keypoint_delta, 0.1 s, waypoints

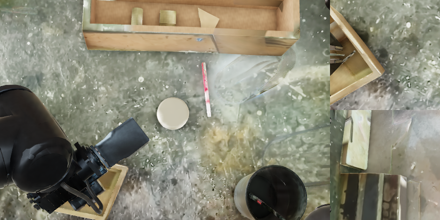R 415 729 414, -16 28 95, 99 2 16, 107. L -88 812 29, 1 100 0, 60 0 -80, 14. Camera 842, 7 98 20, 100 -7 0

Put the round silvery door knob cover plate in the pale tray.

L500499500501500496496500504
